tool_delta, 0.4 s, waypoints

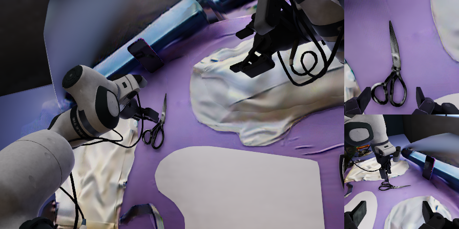R -147 581 363, -89 44 11, 19 13 97, 89. L -522 798 328, -1 100 -1, 96 1 -27, 76. Camera 893, -44 83 34, 88 47 0

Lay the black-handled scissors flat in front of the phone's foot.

R500500500 L519498580499501500470
